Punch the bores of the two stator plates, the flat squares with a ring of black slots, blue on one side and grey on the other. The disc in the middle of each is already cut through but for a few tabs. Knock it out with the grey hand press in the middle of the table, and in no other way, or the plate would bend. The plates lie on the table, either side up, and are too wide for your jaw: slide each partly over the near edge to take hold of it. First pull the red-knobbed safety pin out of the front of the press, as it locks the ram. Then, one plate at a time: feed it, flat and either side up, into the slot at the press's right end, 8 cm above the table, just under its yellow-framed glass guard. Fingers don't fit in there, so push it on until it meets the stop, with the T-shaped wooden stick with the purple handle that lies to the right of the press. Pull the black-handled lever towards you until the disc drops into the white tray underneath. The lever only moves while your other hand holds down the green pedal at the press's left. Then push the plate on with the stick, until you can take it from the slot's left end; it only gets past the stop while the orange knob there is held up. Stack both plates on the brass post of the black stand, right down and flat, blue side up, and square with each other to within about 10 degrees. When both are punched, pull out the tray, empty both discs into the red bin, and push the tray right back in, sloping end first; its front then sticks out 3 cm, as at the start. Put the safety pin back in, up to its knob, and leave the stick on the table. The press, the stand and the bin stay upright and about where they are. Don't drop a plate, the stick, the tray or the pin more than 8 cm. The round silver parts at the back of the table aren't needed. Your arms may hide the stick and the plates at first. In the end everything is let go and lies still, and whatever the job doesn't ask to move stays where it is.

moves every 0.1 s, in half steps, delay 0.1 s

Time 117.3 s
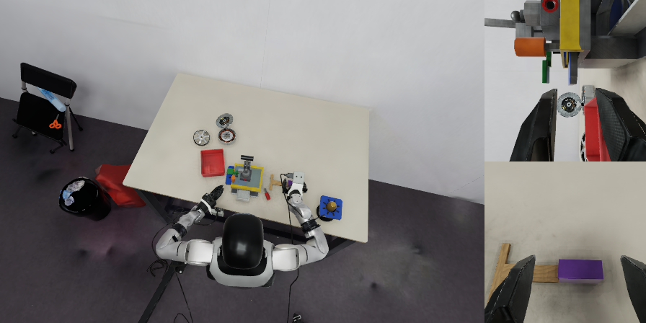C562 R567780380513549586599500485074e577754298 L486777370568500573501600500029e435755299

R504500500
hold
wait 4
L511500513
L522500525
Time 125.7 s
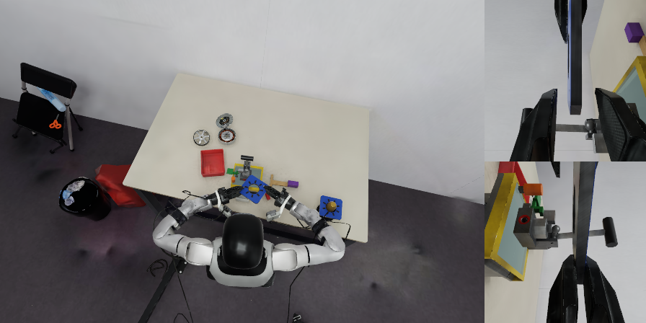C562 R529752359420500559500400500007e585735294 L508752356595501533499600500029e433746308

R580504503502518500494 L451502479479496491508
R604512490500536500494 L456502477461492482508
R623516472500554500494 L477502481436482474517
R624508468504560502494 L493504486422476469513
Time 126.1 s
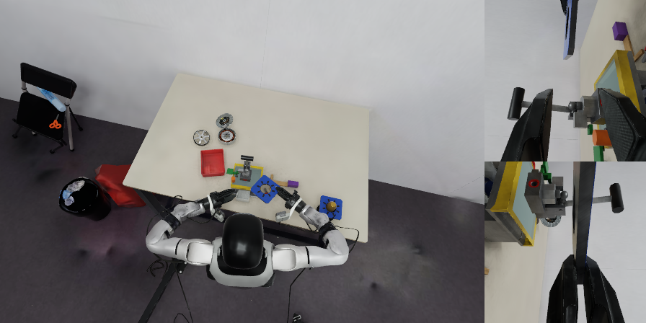C562 R547755357432502573499400502007e586728289 L499755352592503538505598479043e429742301

R628508462506556502494 L504508492412472467519
R630510462506552502494 L504516494408472468514
R636518458502548500494 L505520492406472468519
R640522455500546498494 L505524490404470468513
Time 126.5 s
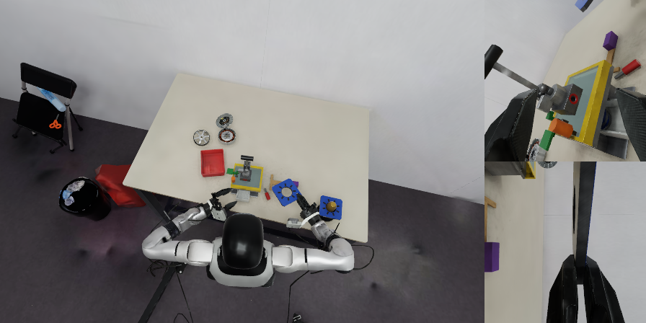C562 R569757351459499591501400499007e585719283 L500757351586509551531570436067e427741297

R643524453500546496494 L508526496406464470514
R641524449498548498494 L510526499408458472509
R643526447496560498494 L513532511415444479505
R643526445496568498494 L515542515417436487500
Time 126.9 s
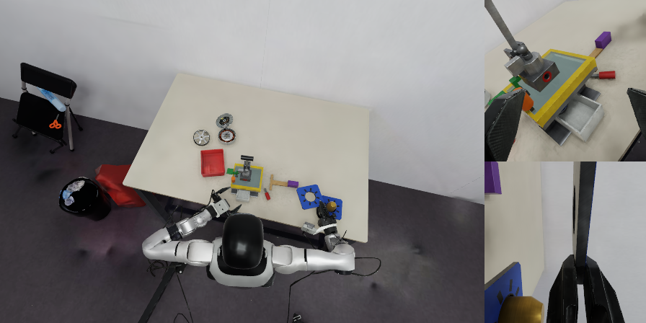C562 R590760344484498599501400498007e585719282 L501759352575522562556528422081e429743299

R623522452496566498494 L517584523424434505500
R604520458496560496494 L514622529429436516500e595572578
R562514470494536496494 L504636534445448525500e585556553
R531514480494516496494 L496626532458456527500
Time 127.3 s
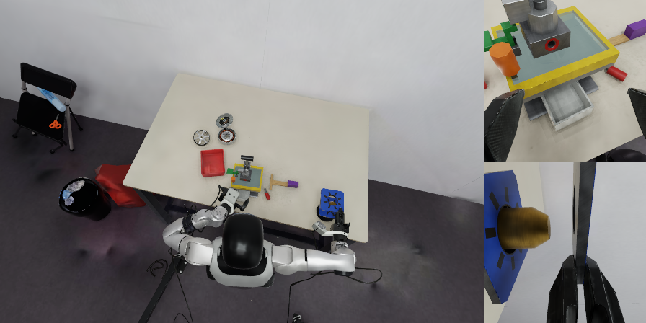C562 R610762338523497597501400497007e585721281 L506773359546551573586497448081e442756312

R511510487492504496494 L491578519477474517500
R507510488492502496494 L494536506491490509500
R505508490492502496494 L494510500
R505508490494500496494
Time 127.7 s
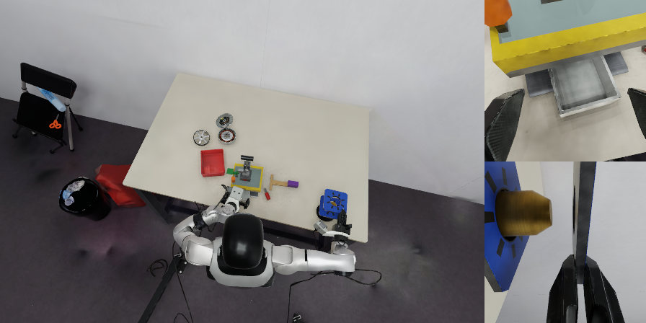C562 R611763337525498597501400498007e586721281 L505783361534561571591499458081e449759315

R505506492
R504504494
R498504496
hold
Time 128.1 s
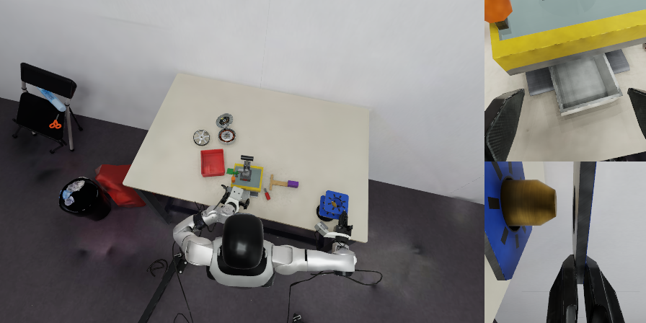C562 R612763336526499597500400499007e586721281 L505783361533562571591499458081e448759315

hold
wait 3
R496510502
R490522505
R492528504
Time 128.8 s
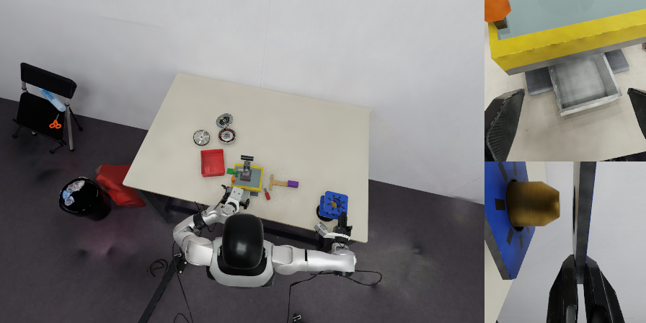C562 R611766336526500597501400499007e586723281 L505783361534562571591499458081e449759315

R496526504
R502524504498500498494
R502524506
R502524506488498501494
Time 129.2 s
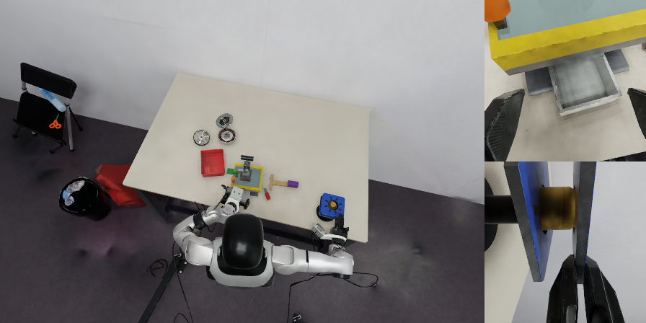C562 R611770336526501597501400500007e586726280 L505783361534562571591499458081e449759315

R502524506478498503494
R502514506484500503494
R500506504492500502494
R500500504500500500514
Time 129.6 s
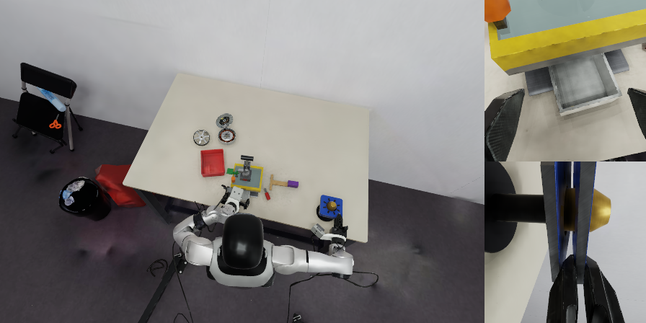C562 R610774336524510597502400510007e586727280 L505783361534562571591499458081e449759315

R500498502500500500506
R502500502
R500504502
hold
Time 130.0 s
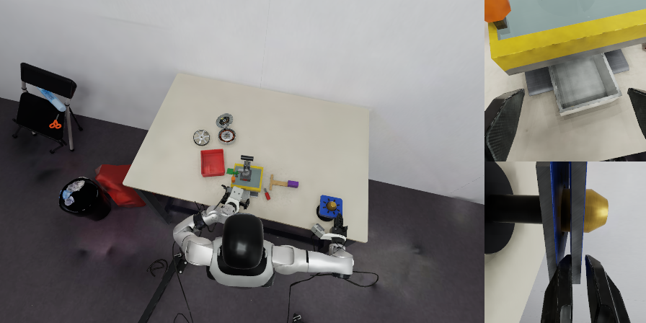C562 R611774337524509597502400509012e586726280 L505783361534562571591499458081e449759315

hold
hold
R505502492
R511500483
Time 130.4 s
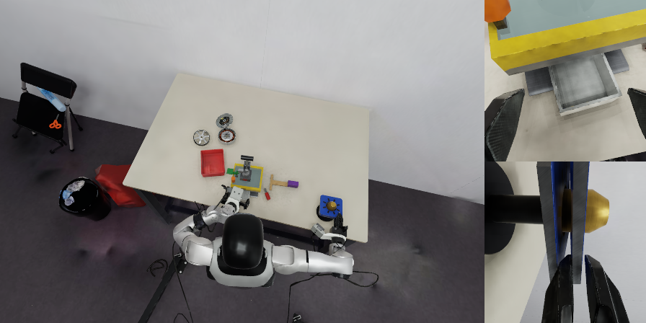C562 R611774337524510597502400509012e586726280 L505783361534562571591499458081e449759315

R516500475
R516500473
R516498471
R518496469
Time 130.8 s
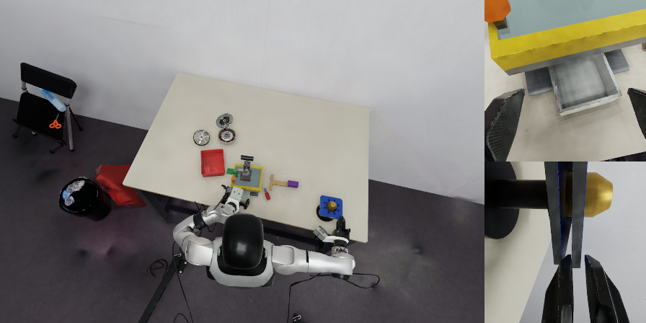C562 R613774333525511596503401510012e586727279 L505783361534562571591499458081e449759315

R525494458
R531492448
R522496463
R509496481
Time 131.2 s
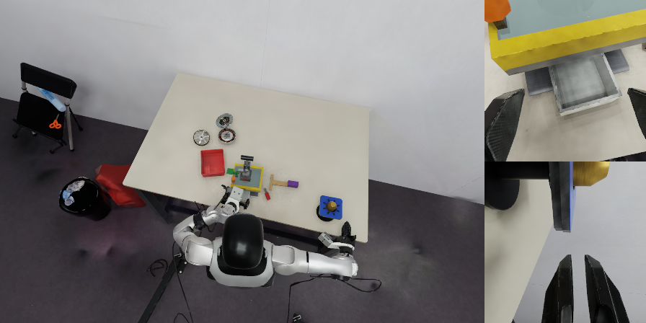C562 R618773326525510596503400509012e586728278 L505783361534562571591499458081e449759315

R502498492
R500500494
R502500494
R502500494
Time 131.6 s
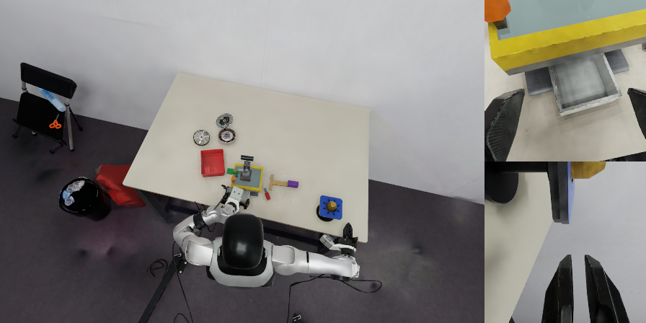C562 R618773325525509596503400509012e586728278 L505783361534562571591499458081e449759315

R502500494
hold
hold
hold
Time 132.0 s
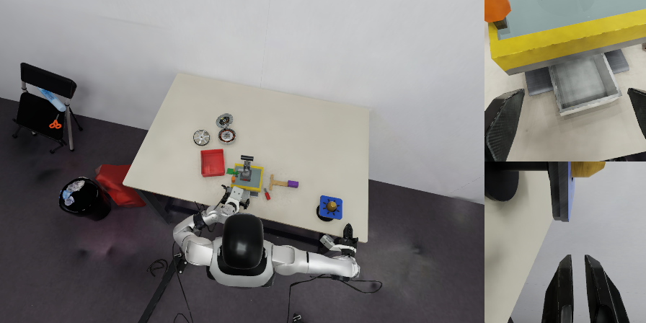C562 R618773325525509596502400509012e586728278 L505783361534562571591499458081e449760315

hold
L513516509496486502500
L523532519490474505500
L520542531490466505500
L504544540494462506500
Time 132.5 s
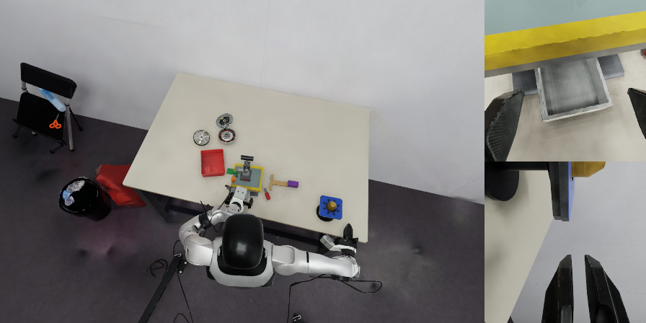C562 R618773325525509596502400509012e586728278 L509787363526565571595497469081e456762316

L498536538500472504500
L500528532502484504500
L497514520502494502500
L503504510
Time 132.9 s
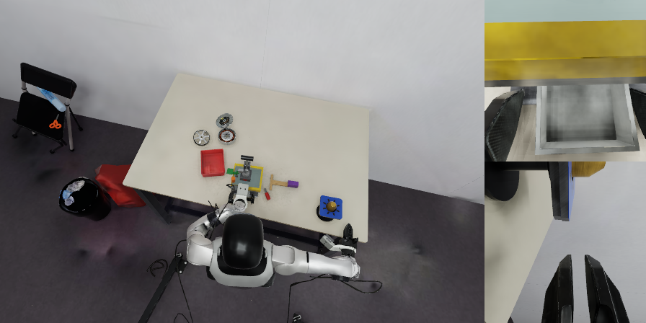C562 R618773325525509596502400509012e586728278 L509793368514566574598499482081e461764316

L502496504502500500460
L500496502502500502460
L502496502502502500460
L500496502502500502460
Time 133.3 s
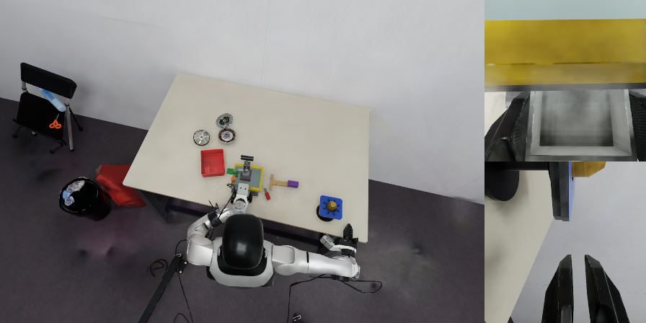C562 R618773325525509596502400509012e586728278 L509793369515566573598498482060e462764317

L502494502502500500460
L500496502502500500460
L497496488502502500490
L494494474
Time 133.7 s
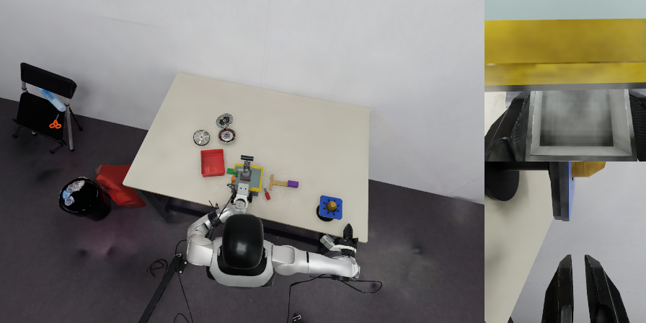C562 R618773325525509596502400509012e586728278 L509793369515566574598499482060e462764316

L494494460500504500490
L493498456500506500490
L489498455500508500490
L487498453498510500490
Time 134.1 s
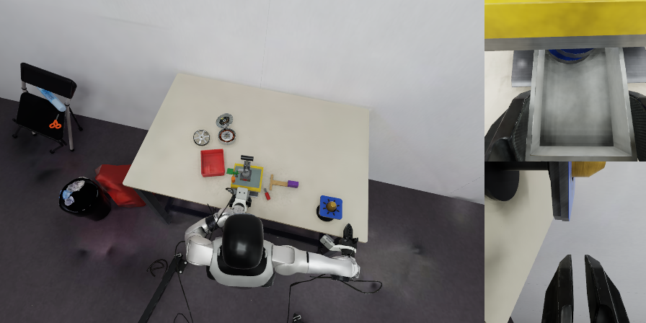C562 R618773325525509596502400509012e586728278 L507792362517565574598499479060e457765313

L481494453500518500490
L475494453498524500490e450494469
L471494454498530500490e440484468
L471490458498530498490
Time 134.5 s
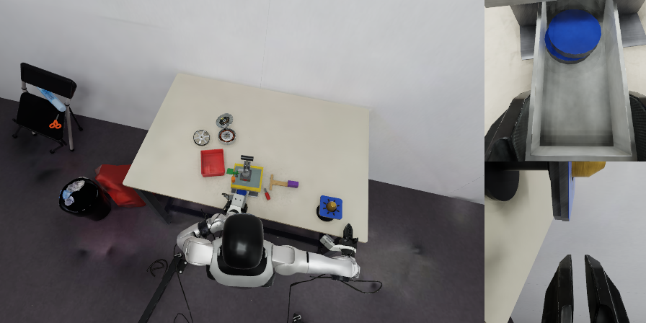C562 R618773325525509596502400509012e586728278 L502792354525566571594500466060e449763308

L458488473500522496490
L449488483498514496490
L432486496498502494490
L424484505498496492490
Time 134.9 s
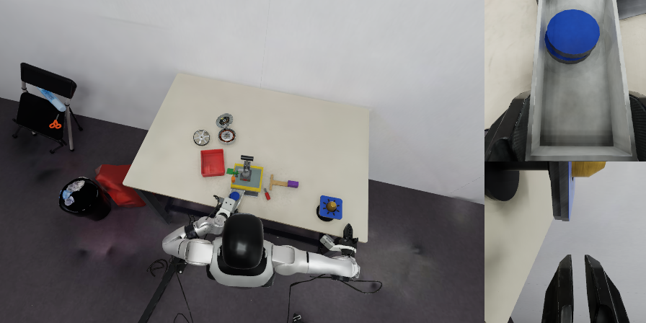C562 R618773325525509596502400509012e586728278 L491791351530566569591502458060e437756302

L415478517502486492490
L412472529504482492490
L428456561511478489490
L441442590517478489490
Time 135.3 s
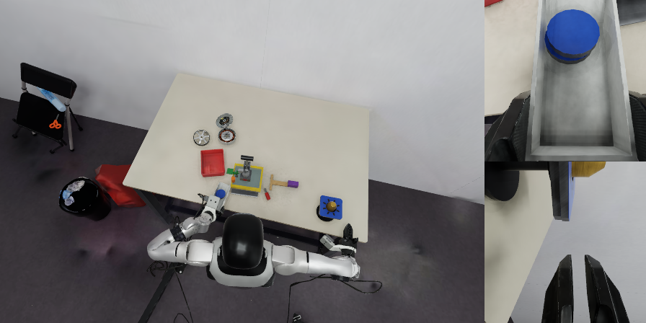C562 R618773325525509596502400509012e586728278 L475787356525565572594502466060e430747298

L451434613521476491490
L443434622522474493490
L433456614524470499490
L420478603524466507490
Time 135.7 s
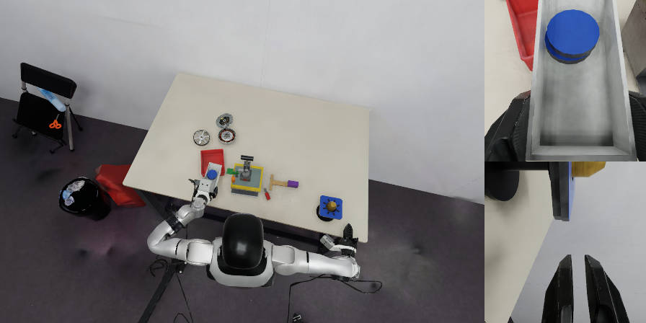C562 R618773325525509596502400509012e586728278 L469775376518552584598501478060e431746304

L411500582525464515490
L410512564523464521490
L436512536515476515490
L465502518508488507490
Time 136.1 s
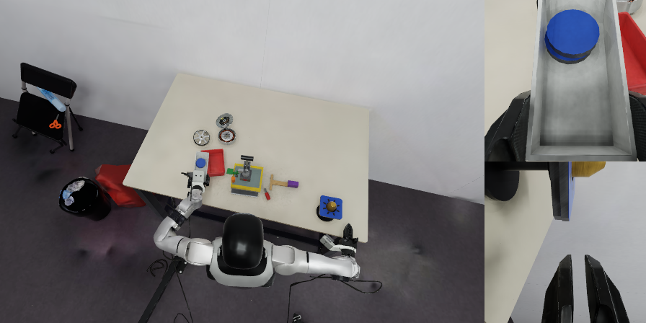C562 R618773325525509596502400509012e586728278 L457778388499542591599511496060e434749307

L480492507504494502490
L488492505
L490492505
L490492505
L490492505
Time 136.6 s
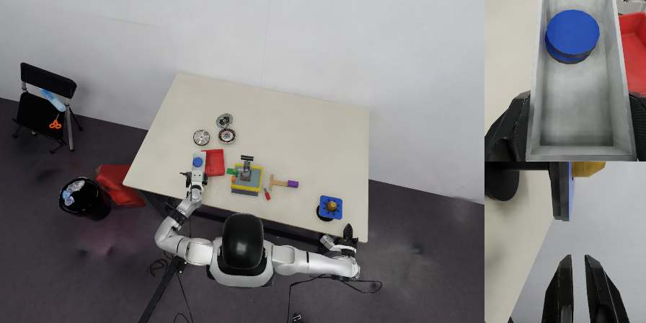C562 R618773325525509596502400509012e586728278 L456778388497542591599512498060e435750307

L492494502
L496496502
hold
hold
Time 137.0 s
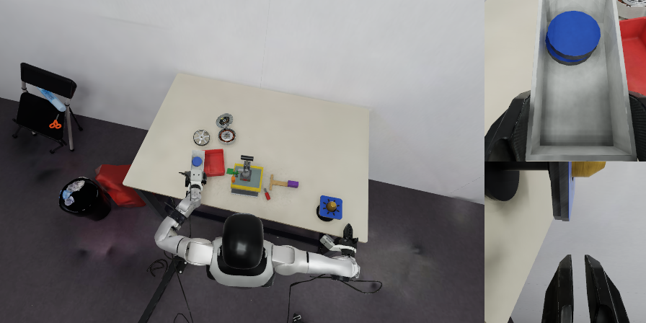C562 R618773325525509596502400509012e586728278 L455777389496540591599512499060e434750308

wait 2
L498498502499504510490
L494496504495506522490
L492494506489512543490
L489498509484516559490
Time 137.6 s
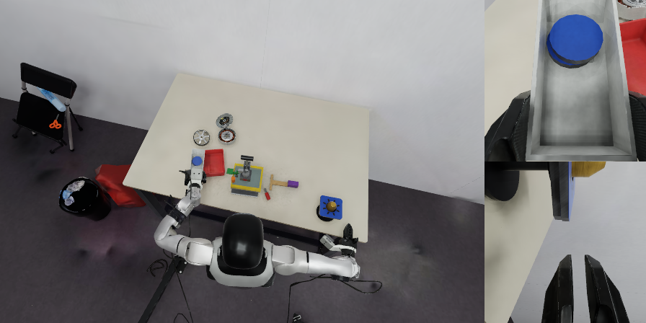C562 R618773325525509596502400509012e586728278 L454775390495541591597522495060e434747310

L483498509480518571490
L480502507479520577490
L476502507479520581490
L474502508479518581490
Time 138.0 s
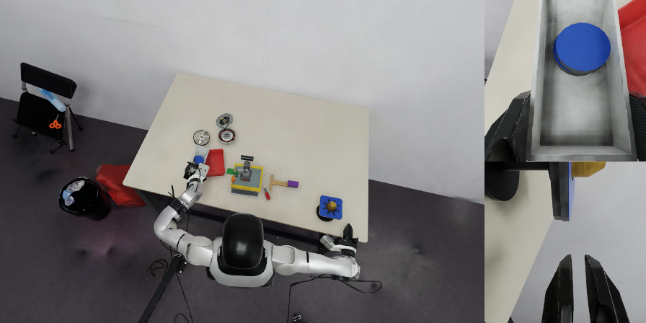C562 R618773325525509596502400509012e586728278 L453772393490545588582554482060e435741316

L475500510479520581490
L475498512481520579490
R480498503499494512505 L483498515485526575490
R462498506495486522505 L487496519486528573490
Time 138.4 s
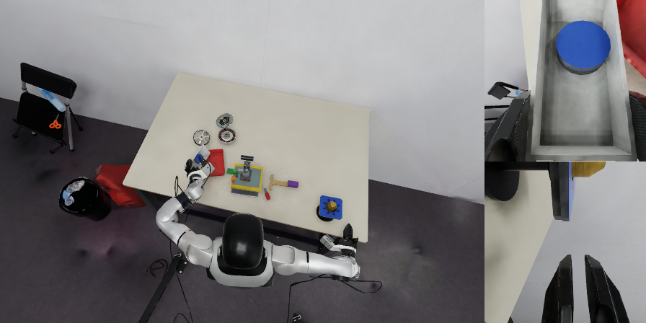C562 R618773325524510597504400509014e586727278 L450769396481548586541583463060e438734322

R429496512493472545512 L495492522490534569490
R407494518492462559510 L497490524492536565490
R375502526490458573514 L502490526492538563490
R356508535487460579509 L502490528492538563490
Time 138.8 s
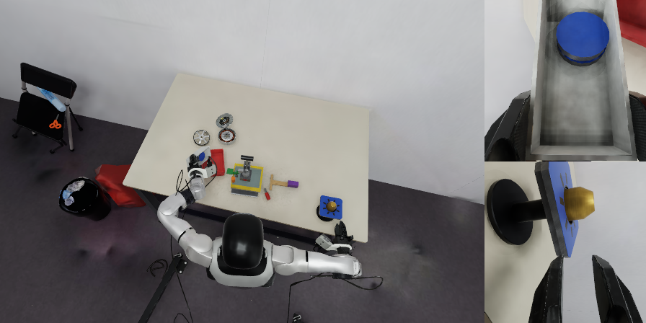C562 R606772327505517598527405515027e586724279 L452767399483546587505589454060e440728325

R349518547486472573506 L500488526494538562490
R351526555486484565500 L504490526496540558490
R360532563483498557500 L507490524501544554490
R362536565481502553500 L505492522507546550490
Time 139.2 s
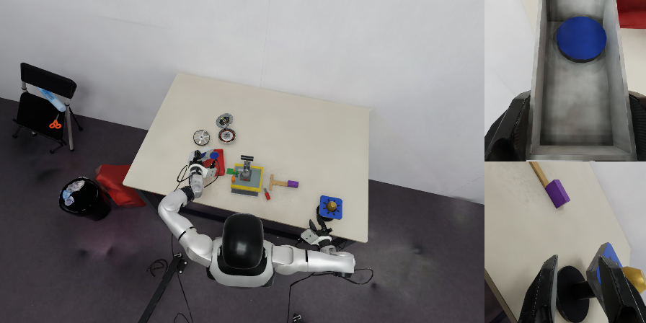C562 R577777336479523595562428531035e586726281 L454765404492545589460581456060e442723327

R362536569479506555500 L507494518511548545490
R364534572478508559500 L507492518513550541490
R371528580470514568500 L507490516514550539490
R379522584465520576500 L507490516514550537490e498506498
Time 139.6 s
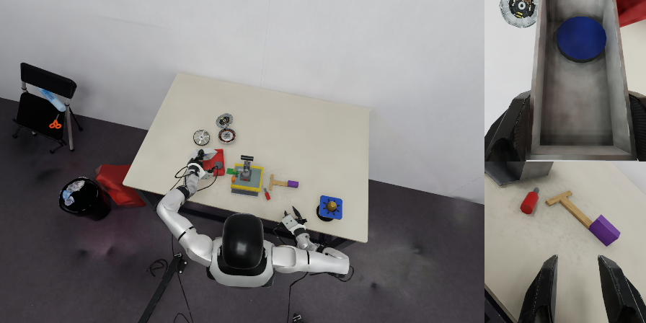C562 R556783347475526593582455534035e586735283 L457764406508540591435572474060e441722326

R400514572466520568500 L505492514514546535490
R420508561472516560500 L505490514512544533490
R456498537484508535500e479538521 L501490512509526521490
R479490519495504516500e490518505 L494498506505512514490
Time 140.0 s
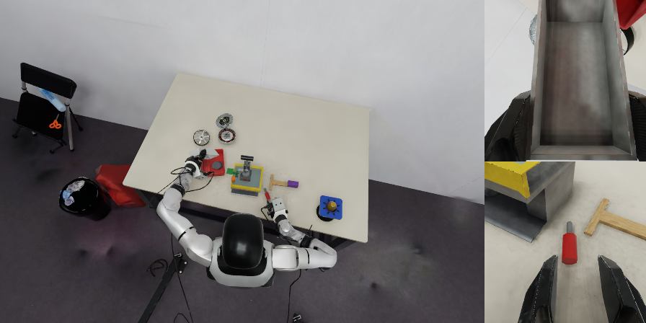C562 R539788359475535590596496528035e582749290 L459763408526537589420560499060e441723327

R493482510 L492496506504502506490
R489478509506498504500 L492498504
R487476509506498504500 L494498504
R487478509506498506500 L492498504
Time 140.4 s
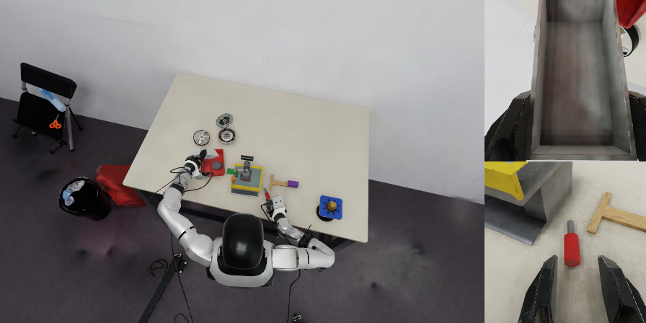C562 R539788360476537590597499526035e580751290 L460763408529537588418558502060e442723327

R488482507506498504500 L492496504
R494488504 L494496504
R496490504
R498494502
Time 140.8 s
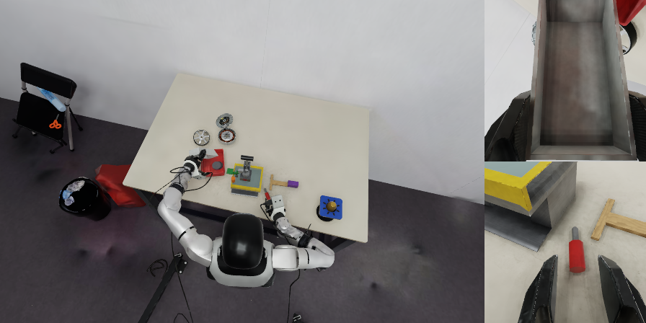C562 R538787360475535590596500526035e580751290 L458763409528537589418557502060e442723327

hold
hold
hold
hold
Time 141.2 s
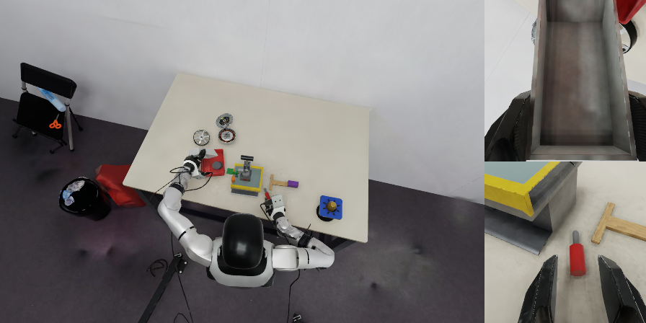C562 R538786361475534590596500527035e580751290 L458763409528537589418557502060e442723327

hold
R499514510 L498500498498490494490
R497526518 L494500494495478486490
R496538528 L489502489490458471490
R496544530 L487502487489442459490
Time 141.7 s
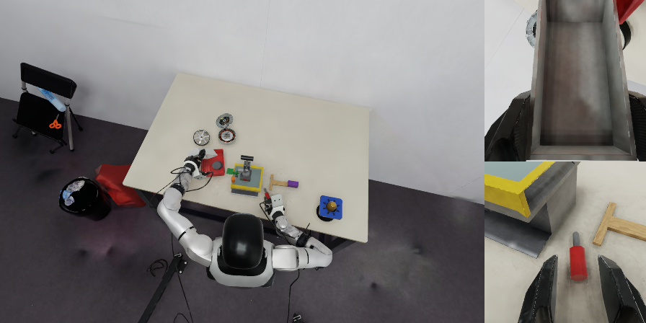C562 R537789363475534591597501526035e578754292 L457763408519537591421561492060e441723327

R497538524 L483506483485428447490
R501528516 L479510479484420441490
R502514508 L480514469490424429490
R500506504 L480520461497430422490
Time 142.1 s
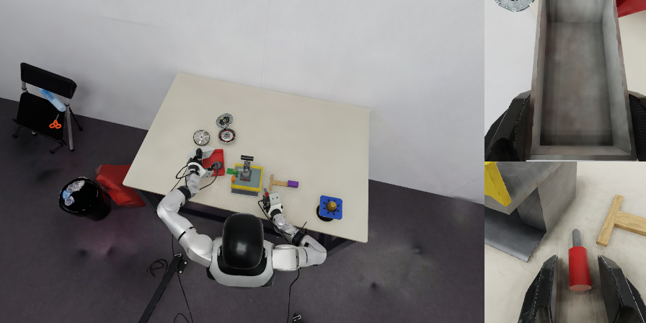C562 R536794367476534591597501526035e575758294 L453765405491542590457580458060e441725326

R500502500500498500465 L479520459507436415490
R498500500500496500465 L486514461513438415490
R498500500500498500480 L496510464517444411490
R500502500500498498484 L504506468518450407490
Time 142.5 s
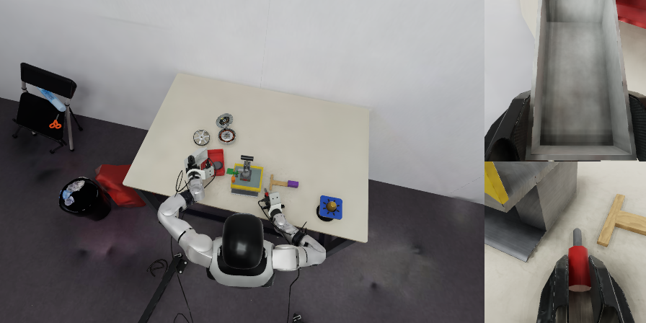C562 R536794367475534590596501527017e575758294 L448771397477548585518588456060e439734323

R500500500500500498484 L513502475524460402490e485568459
R500500500500500500484 L523496483528466400490e489570453
R500482500 L530486492534470398490
R500464500 L532480496536472398490
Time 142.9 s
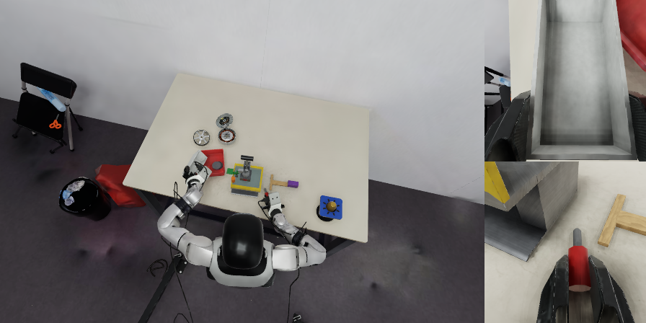C562 R536794367474534590596500527017e576757294 L448778391481552583567569472060e437745316

R497442490500498502490 L536478492534476398490
R497430484 L541474485530478398490
R494424466504496504490 L566462466511498419490
R491424452504492506490 L585452447496518442490
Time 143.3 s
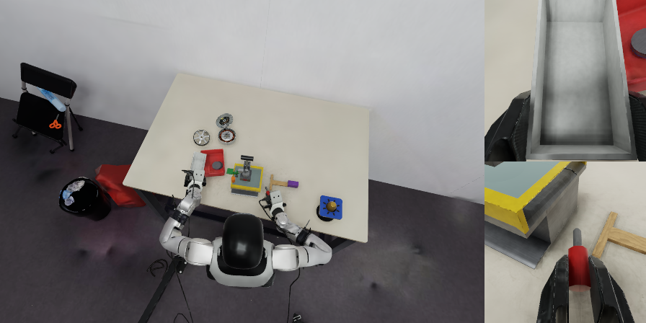C562 R537785365473533590596499529017e580751293 L454780387496548587597522493060e437754307

R491428448506492506490 L591476412484532469490
R489430453506494506490 L585512383477534483490
R490454471504496506490 L572538367476530493490
R493478486502498506490 L564546366478528499490
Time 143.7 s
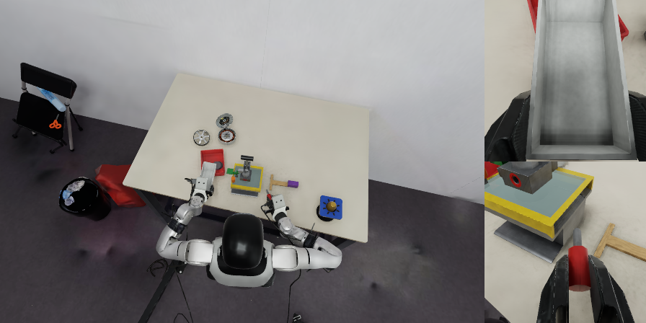C562 R536773356469531590594498533017e584743289 L467781371516558580598501479060e435755299

R498494498 L573538391486528501490
L589530416490528501490
L599516448496526498490e536540506
L602512464498524498490
